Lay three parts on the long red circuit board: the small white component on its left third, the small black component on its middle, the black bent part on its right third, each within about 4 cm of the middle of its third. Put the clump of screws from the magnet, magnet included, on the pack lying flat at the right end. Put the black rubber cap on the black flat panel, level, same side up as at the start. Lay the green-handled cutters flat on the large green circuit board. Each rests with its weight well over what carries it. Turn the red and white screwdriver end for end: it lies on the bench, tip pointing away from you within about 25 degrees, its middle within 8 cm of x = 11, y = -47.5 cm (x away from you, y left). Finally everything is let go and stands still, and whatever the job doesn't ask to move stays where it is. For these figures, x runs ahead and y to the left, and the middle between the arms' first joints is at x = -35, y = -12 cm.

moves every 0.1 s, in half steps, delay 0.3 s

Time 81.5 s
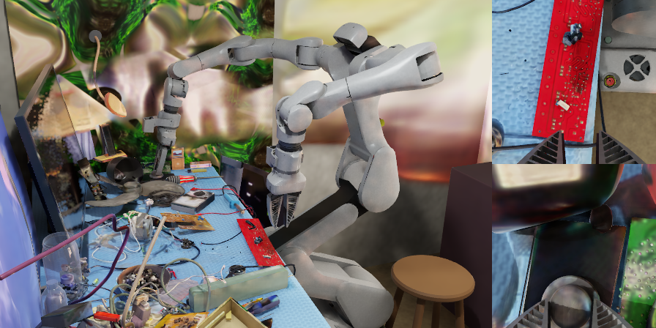C520 R412696767476597492466500594034e499591805 L524673604494598517593499536027e603549593

R503504503
hold
hold
hold
hold
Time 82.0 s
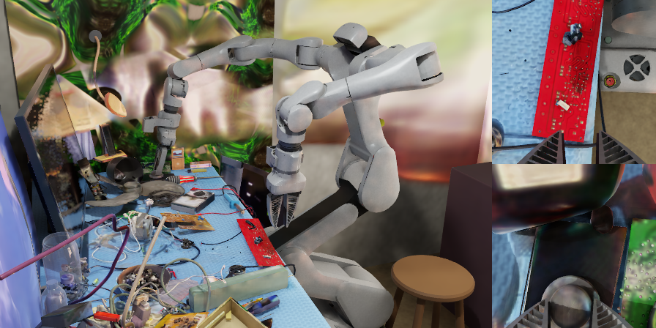C520 R412696767476597492466500594034e499591805 L524673604494598517593499536027e603549593

R500500500500502500520
R500500500500502500520
R500500500500500500518
hold
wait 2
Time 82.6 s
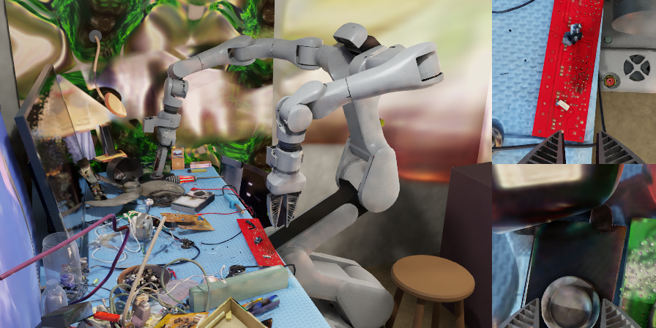C520 R412696767476597492466500594050e499591805 L524673604494598517593499536027e603549593

hold
R500472500
R501444498
R502432482499498502500
R506436470
R514450456497496503500
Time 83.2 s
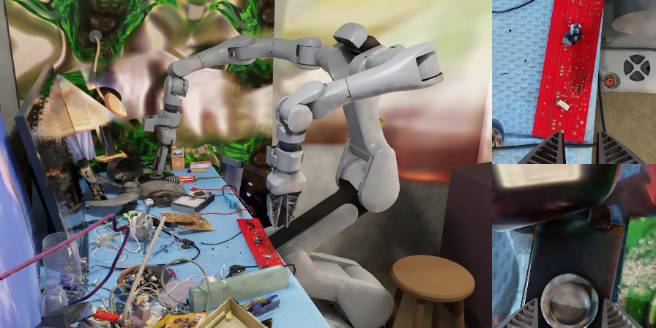C520 R413693767477597492466499594051e499590805 L524673604494598517593499536027e603549593

R516462448496496505500
R521476440498496506500
R523484434498494506500
R527490431497494503500
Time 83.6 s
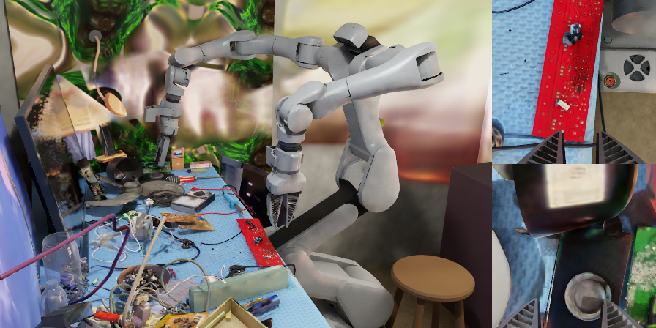C520 R416683761476597492464499593051e500586807 L524673604494598517593499536027e603549593

R526494433497494503500
R526496433499494504500
R529498432499494504500
R530500432499494504500
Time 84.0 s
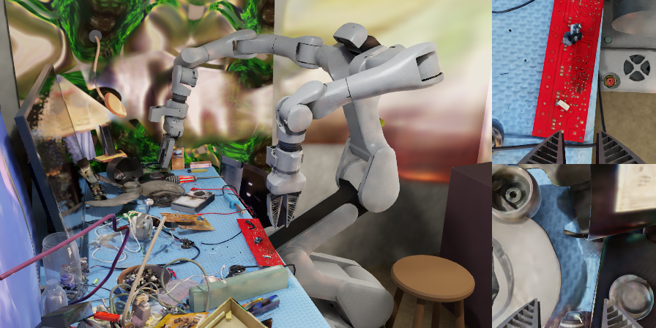C520 R421681748474596489461500592051e501586808 L524673604494598517593499536027e603549593

R530502432497494501500
R530504432497494501500
R530502432499494504500
R531502430499494502500
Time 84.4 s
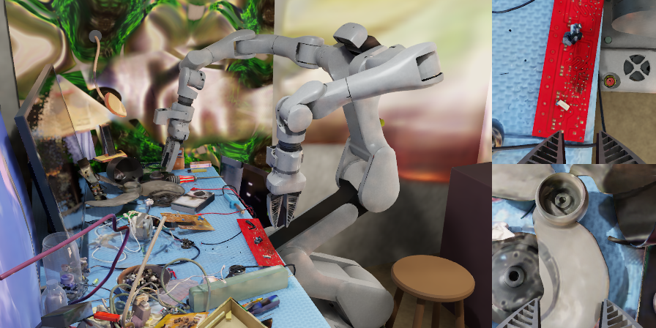C520 R426680735471595487457499590051e500586806 L524673604494598517593499536027e603549593

R529504430497494501500
R527504429497494503500
R527502429497494503500
R526500427497494501500
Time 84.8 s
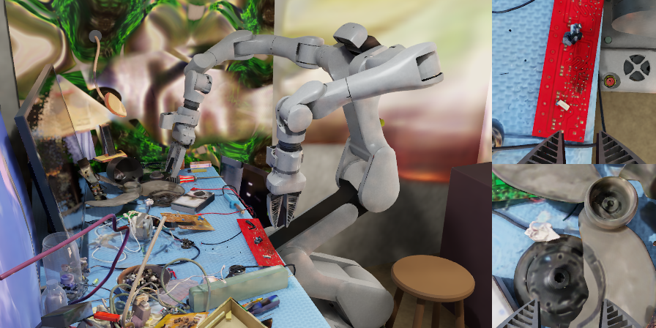C520 R432681722470594485454499589051e497586803 L524673604494598517593499536027e603549593

R526502427499494502500
R524502426499494504500
R527502425497494503500
R527502425497494501500e484486456
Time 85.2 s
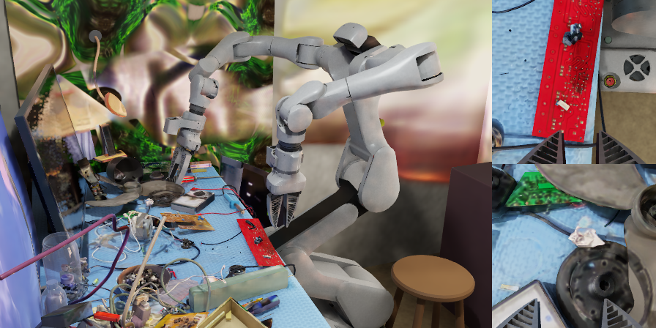C520 R437682708469593483450499587051e494587797 L524673604494598517593499536027e603549593

R527502425497494501500e483482452
R517494423497494503500
R518500426497494503500
R521504429497496503500
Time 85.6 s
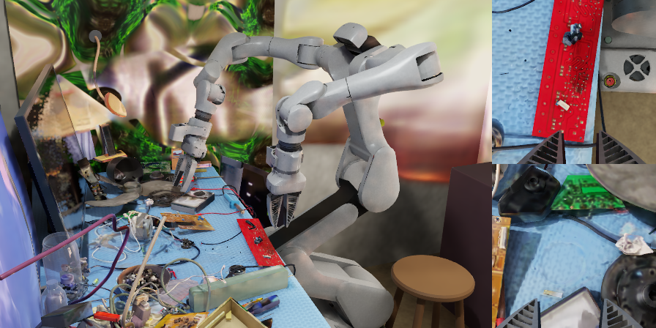C520 R442683694468593481447499585051e491587788 L524673604494598517593499536027e603549593

R522504427497496503500e490488445
R520506426497494501500e492484440
R515496422497494503500
R518500426499494504500
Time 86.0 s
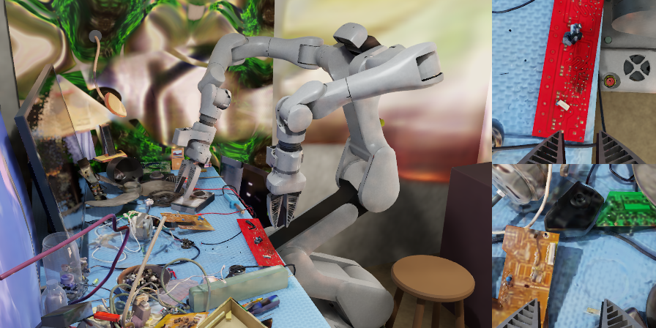C520 R446684680467592478444499583051e489586779 L524673604494598517593499536027e603549593

R524506428
R524504426497496501500
R522504425497494501500e504490440
R522504425497494501500e506486436
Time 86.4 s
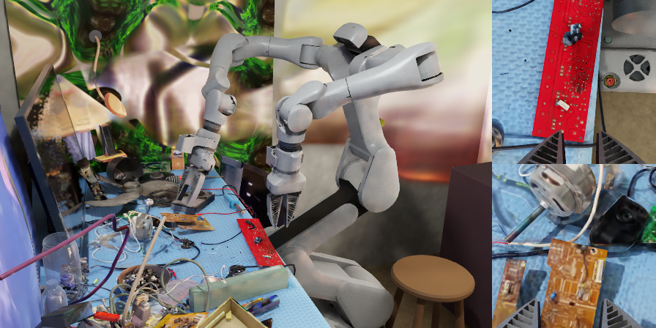C520 R449684666466591476441499581051e488585767 L524673604494598517593499536027e603549593

R517498423496494505500
R512498453
R514504460
R512504455497498501500e510492459
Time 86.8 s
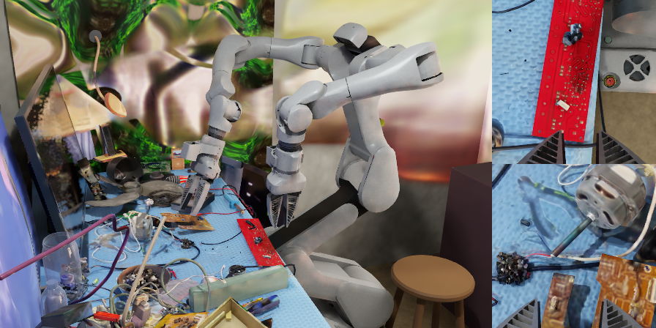C520 R453686652465590474438499578051e489584756 L524673604494598517593499536027e603549593

R517502453498496499500e510488459
R504494470
R504496476
R508500477499498502500
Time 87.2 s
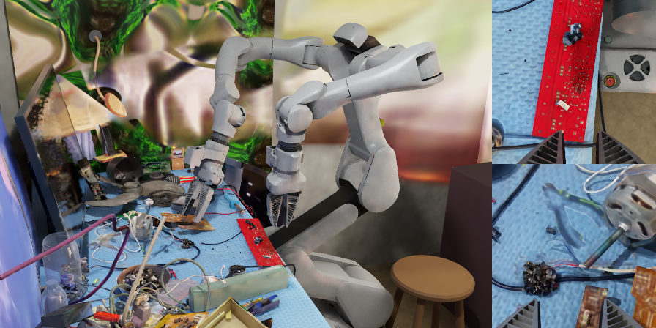C520 R456687643465589472436499577051e490585748 L524673604494598517593499536027e603549593

R511502476
R507502479e507488479
R504500482e506484483
R500492481
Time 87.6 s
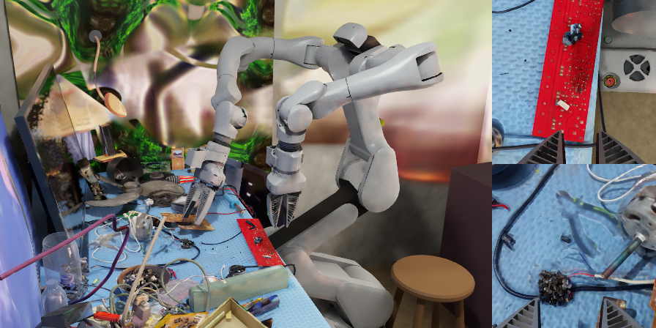C520 R457687639465589471435499576051e491584744 L524673604494598517593499536027e603549593

R501496485497498501500
R502500488
R502500488
R501500490e505488487
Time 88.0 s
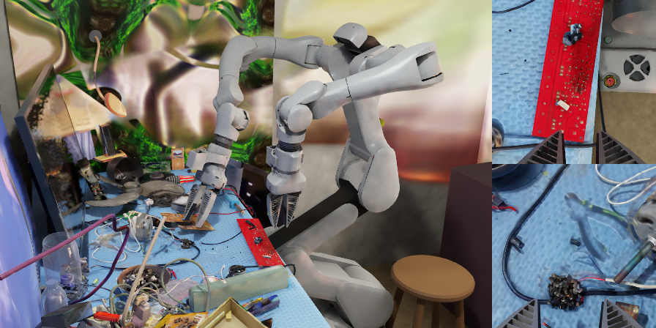C520 R458687636464589471435499576051e493583740 L524673604494598517593499536027e603549593

R504502495e503488491
R498492493
R499494497
R499496497
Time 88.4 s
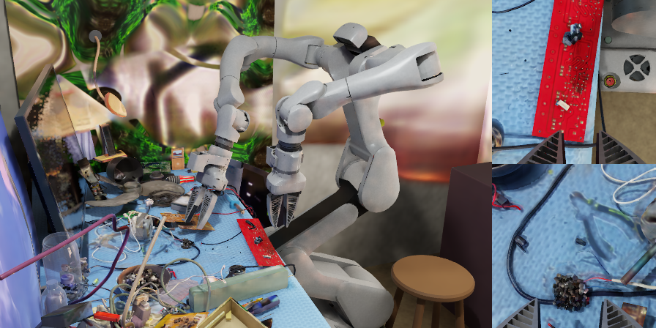C520 R459688634465589470434499575051e493582739 L524673604494598517593499536027e603549593

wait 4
R493514495500498500500
R488528492500494500500
R486542491
R488542492
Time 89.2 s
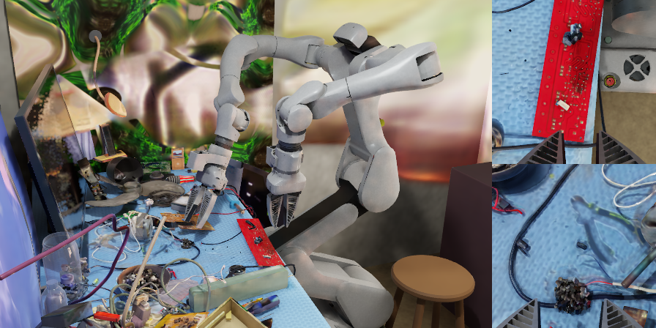C520 R458687633464588470434500575051e493582739 L524673604494598517593499536027e603549593

R492540493
R497526497
R499522497
R497522497
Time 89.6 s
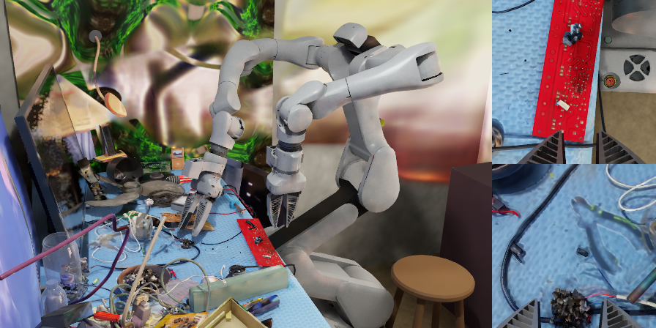C520 R454693631465588469433500574051e495586736 L524673604494598517593499536027e603549593

R497522497
R499520497
R498518499
R498516499
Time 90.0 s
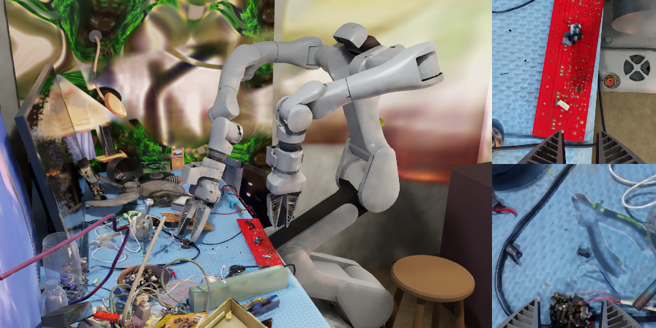C520 R453697630465588469433500574051e496589734 L524673604494598517593499536027e603549593

R498516499
R500516500
R500514500
R501510503e504518499
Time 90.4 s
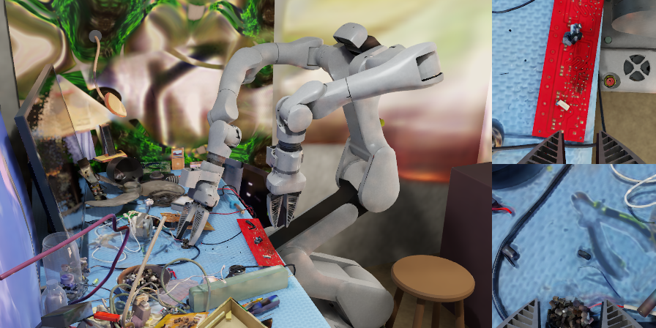C520 R452699629465588469433500574051e497592733 L524673604494598517593499536027e603549593

R503508503e502516501
R504508506
R504504501
hold
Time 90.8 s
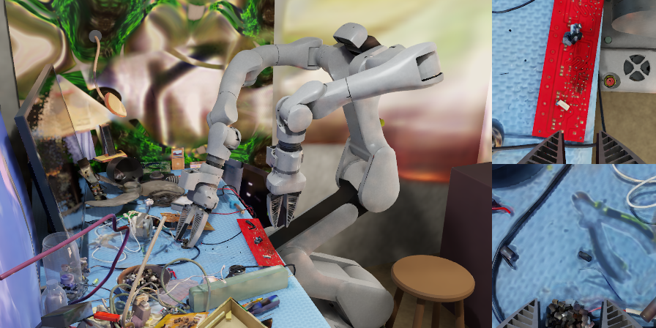C520 R452700628465588469432499574051e498594732 L524673604494598517593499536027e603549593

hold
hold
hold
hold
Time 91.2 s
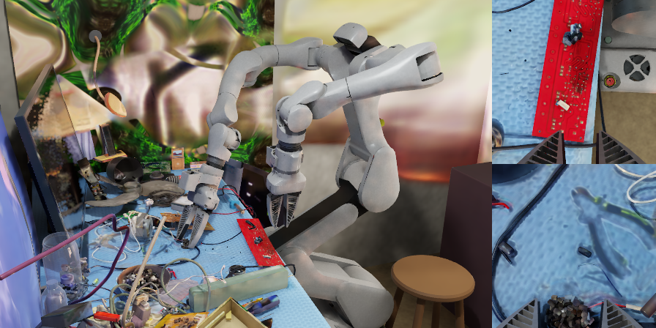C520 R452701629465588469432499574051e498594732 L524673604494598517593499536027e603549593

R500500500500500500460
R500500500500500500460
R500500500500500500460
R500500500500500500460
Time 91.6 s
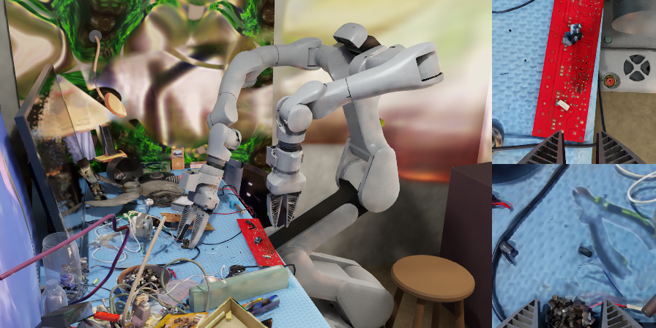C520 R452701629465588469432499574046e498594732 L524673604494598517593499536027e603549593

R500500500500500500460
R500478500
R500456500
R498430499
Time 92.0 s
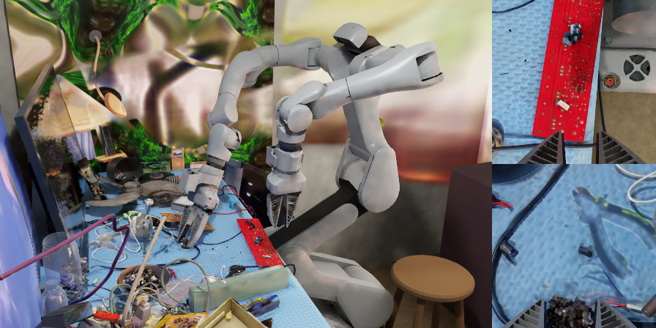C520 R452701629465588469432499574040e498594732 L524673604494598517593499536027e603549593

R496418499
R496446499
R496480499e499500504
Re499508502
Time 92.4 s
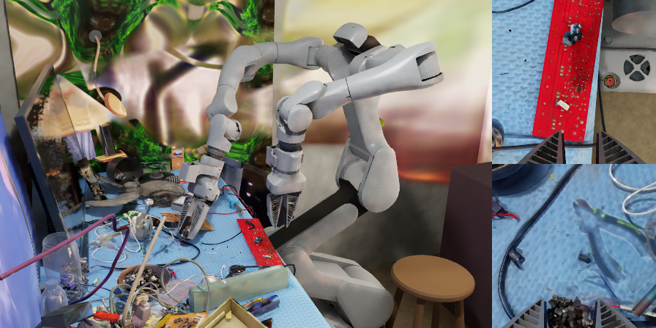C520 R453692629466589469432499574040e497590733 L524673604494598517593499536027e603549593

R501506504
R499502504
hold
hold
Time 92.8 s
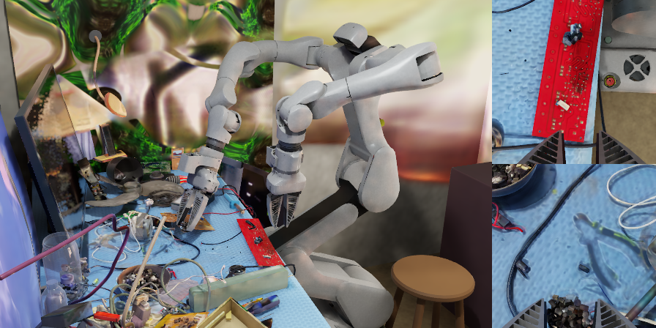C520 R452687628465588469432499574040e496587734 L524673604494598517593499536027e603549593

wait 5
R502498518504490499490
R504496536509480499490
R500490553511470500490
R499488563513466500490
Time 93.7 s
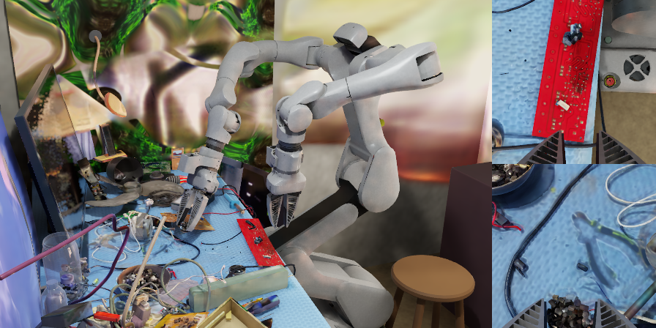C520 R453688629466589469431499573040e495586735 L524673604494598517593499536027e603549593

R497488569513466500490
R499486568513464500490e485472543
R501486568513464500490e488476540
R504488565513466498490
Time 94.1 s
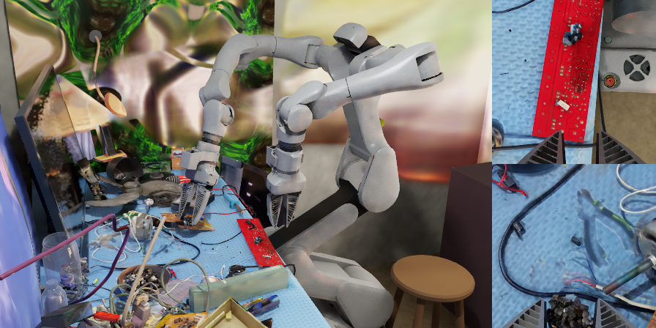C520 R454687640474592469417495556040e492580741 L524673604494598517593499536027e603549593

R502488566513466498490
R499488568513466500490
R502486566513464500490
R502486566513464500490
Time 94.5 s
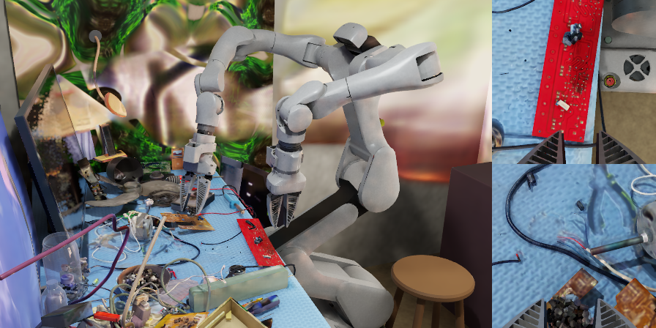C520 R455685654482594472405491531040e490575749 L524673604494598517593499536027e603549593

R500486566513466500490e498478535
R501486562511466500490e498480535
R505488563511466498490
R501488562511464500490
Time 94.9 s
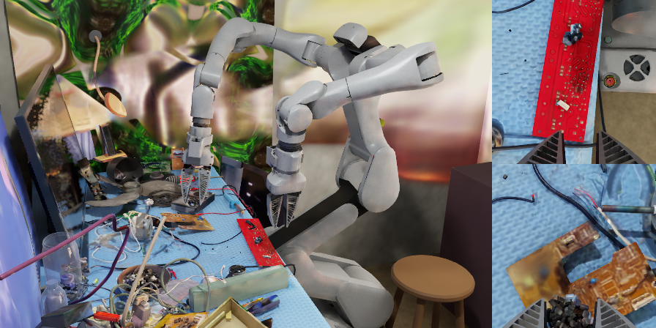C520 R456684669489597478401490504040e489568756 L524673604494598517593499536027e603549593

R500486559509464499490
R502488560509464499490
R500488559507462498490
R500490559507462498490e503490546
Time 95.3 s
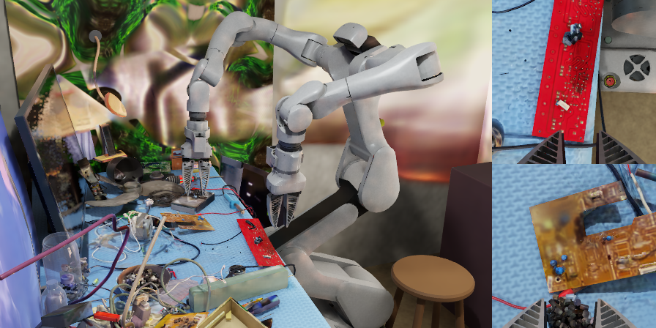C520 R457683683495599485403492478040e489563763 L524673604494598517593499536027e603549593

R499490561507464498490e503496546
R501494562506464496490
R499494563506464496490
R499494561505464498490
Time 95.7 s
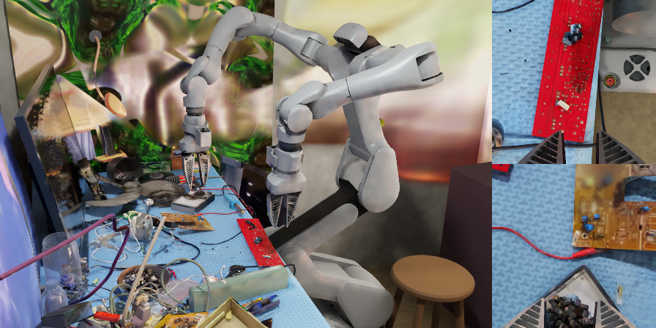C520 R457681696500600491413496451040e490559771 L524673604494598517593499536027e603549593

R499494561503462497490
R499494561504462495490
R494496564504462495490
R492496563504462495490
